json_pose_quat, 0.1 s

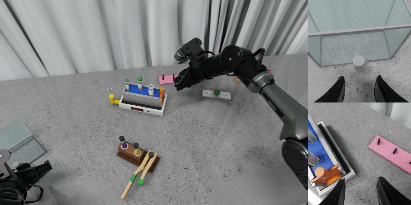R 496 -106 129, 51 45 -73, 63 -78 -5, 33. L 254 372 95, 67 37 -65, 48 -88 0, 33. Camera 8 50 657, 60 -8 -80, -14 -99 0
{"right": {"position": [0.496, -0.106, 0.129], "rotation": [0.142, -0.880, -0.300, -0.338], "gripper": 0.033}, "left": {"position": [0.254, 0.372, 0.095], "rotation": [0.105, -0.879, -0.224, -0.407], "gripper": 0.033}}

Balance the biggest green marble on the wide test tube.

{"right": {"position": [0.493, -0.144, 0.111], "rotation": [0.114, -0.907, -0.266, -0.306]}, "left": {"gripper": 0.034}}
